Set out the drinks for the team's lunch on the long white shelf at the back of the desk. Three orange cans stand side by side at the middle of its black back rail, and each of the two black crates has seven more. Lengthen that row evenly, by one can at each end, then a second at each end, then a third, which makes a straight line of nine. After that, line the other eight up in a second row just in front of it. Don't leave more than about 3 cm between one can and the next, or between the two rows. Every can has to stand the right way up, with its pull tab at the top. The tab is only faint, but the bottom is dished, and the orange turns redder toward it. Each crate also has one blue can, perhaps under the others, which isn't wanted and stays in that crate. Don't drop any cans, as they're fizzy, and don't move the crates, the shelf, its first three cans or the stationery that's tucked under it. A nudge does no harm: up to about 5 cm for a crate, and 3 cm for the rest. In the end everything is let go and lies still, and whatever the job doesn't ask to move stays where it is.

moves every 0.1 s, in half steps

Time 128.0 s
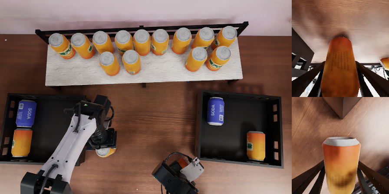C579 R531708211512599511562501422066 L456698236506587450600497507066

R505506495 L496506499
R505506495 L496506499
R505506495 L496506499
R505506495 L498506499
R505506495 L498504501
R505506495 L498504501
R505506495497500497521 L498504501501500502521
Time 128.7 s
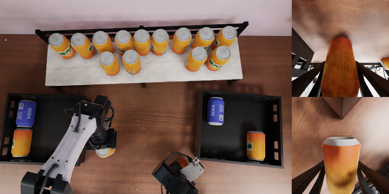C579 R531708211512599511562501422066 L456698236506586450600497507066

R505506495497500497521 L498504501501500502521
R505506495498500499517 L498504501501500502518
R496496501 L499498504
R493492504 L500496506
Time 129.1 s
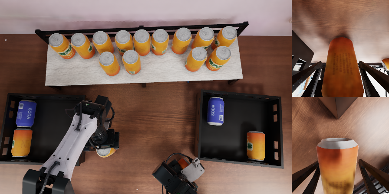C579 R532709210514599509562498421085 L455699235505586448600498507085

R493492504 L501496504
R493494504 L501494504
R493494504 L501494504
R486470504503500505507 L501492502510500499500
R480446503504498507507 L500488500517502502500
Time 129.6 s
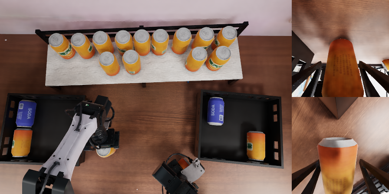C579 R532708209514599509562498422090 L455700236505587451600498507085

R474422505504498507500 L501478498528502503500
R469408506506500509500 L504470499536502505500
R474428505504502507500 L502474499530502505500
R478442504503492505500 L499478498532500504500
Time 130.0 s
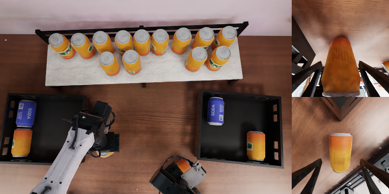C579 R530696209513599511564500423092 L456697236504594467600498505085

R484450502501480502500 L498484499536498505500
R485460504498452499500 L499482498543498505500
R486472508495428495500 L498480501547498504500
R489484505489392488500 L496484501547498504500
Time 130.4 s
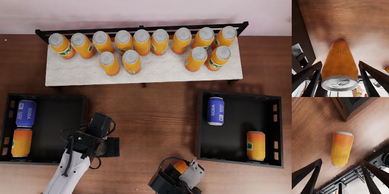C579 R529692209512599511579497438092 L456695237503600492600497504085

R491488504486366485500 L493488498545498505500
R491488504485348483500 L495492497545496507500
R491488504483338482500 L493494498545496507500
R493488504483336482500 L492494500545496507500
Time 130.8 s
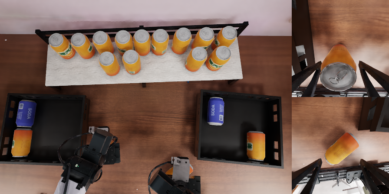C579 R528692210513599511599487504092 L457694237503598519600497503085

R493488506483334482500 L490496501545496507500
R493488506483336482500 L490498501547494506500
R493488506483336482500 L490500501548494508500
R493488506483334482500 L488502501546494509500
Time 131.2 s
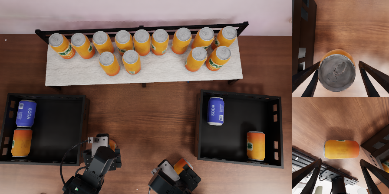C579 R527692210513598512564482575092 L457694237503589545600496502085

R493488506483334482500 L484504502546492509500
R493488506483332482500 L482506503546492509500
R493488506483332482500 L483506505546492509500
R493488506485350483500 L483510505544492509500
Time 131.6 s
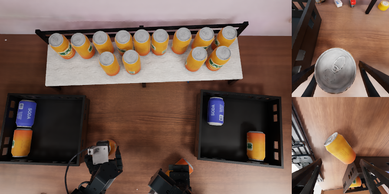C579 R526692210512598513489489599092 L458696238502574567600495502085

R491488506486366485500 L482514503542492510500
R496506507489400488500 L482514501532492510500
R500524508490426492500 L480512501521492511500
R512548505489458490500 L484504502513492509500
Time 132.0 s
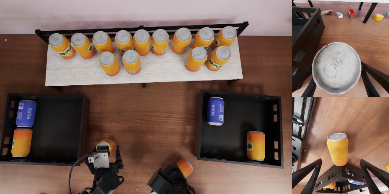C579 R525693211510598515443493582092 L457698239499561579600496504085

R528572497484478486500 L487504499506496509500
R530574496486490487500 L491500498503498505500
R524564498490494492500 L494500500
R516550500493496496500
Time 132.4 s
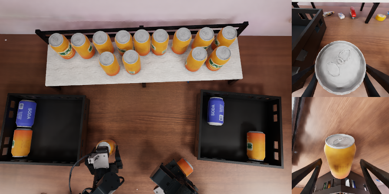C579 R527703211512598513438497579092 L456698238497560580600498505085

R514544498493498496500
R512532497493498496500 L498498501501500504460
R511522495493498496500 L500498500501500502460
R509516496493500496500 L500498500501500502460
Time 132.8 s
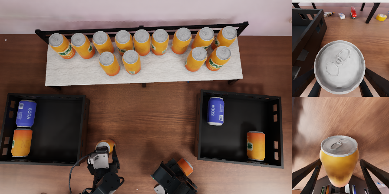C579 R527707212512598513438498578092 L455698238497560580600499505066

R509514496493500496500 L500498500501500502460
R511512495493500496500 L503484503502500499460
R509510496493500498500 L506468507
R509510496495500497500 L506450507
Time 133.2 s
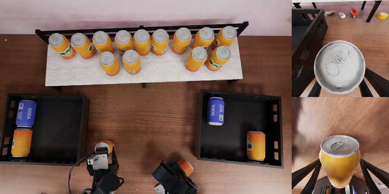C579 R528707212513598512438499578092 L454698237495562579600501505066

R507510496 L509434510505500497490
R505506497496500499460 L514432515508500492490
R501504498498500501460 L522432521513500488490
R499502498498500501460 L523440525513500488490
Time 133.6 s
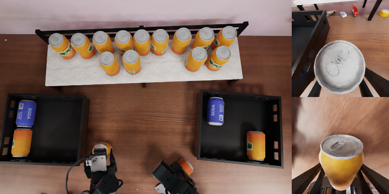C579 R529708212514598511438500578065 L453695236494563577600504505066

R501502498498500501460 L520448522512500489490
R498488501500500500460 L518452522510498489490
R496476501501500502460 L520452522512498489490
R493474504 L521452524512498489490
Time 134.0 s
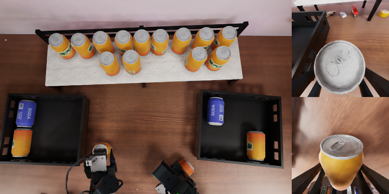C579 R529708211515598510438501578065 L453695236494563577600504505066

R488466509503500505490 L518454522512498489490
R481458515506500509490 L515462519510498491490
R480454518509500510490 L509478510507498494490
R473450524511500512490 L503488505
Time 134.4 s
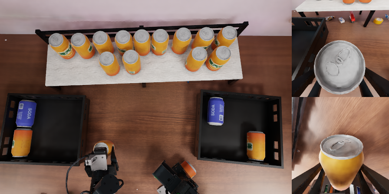C579 R531707209518598507438506578065 L455690238496561579600500505066

R473450524511500512490 L501492504
R475454523509500512490 L501492504
R478458520509500510490 L501494502
R480458518509500510490
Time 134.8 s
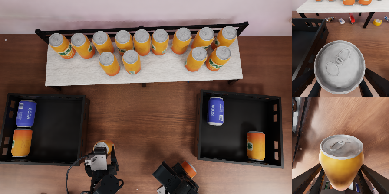C579 R531704209518598506437506578065 L456689238496560580600500505066

R480462520509502510490
R476464521511502512490
R476466521511500512490
R476468521509500510490
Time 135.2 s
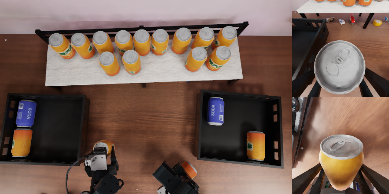C579 R531704209518598506437506578065 L455689238496560580600499506066

R478468520509500510490
R478468520509500510490
R482474517508500508490
R490484509505500505490
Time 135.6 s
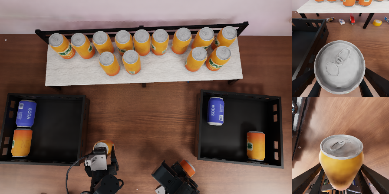C579 R529700212514599510437501578065 L456689238496560580600499506066

R495494503
hold
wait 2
R491494513503506505490
R485488522507510511490
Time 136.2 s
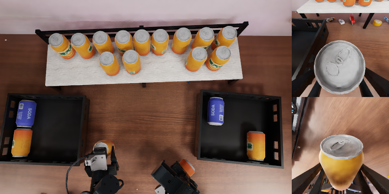C579 R528699213513599511438499578065 L456689238496560580600499506066

R473480538511518520490
R467476550515526527490
R464470561519532534490
R467466564519536534490
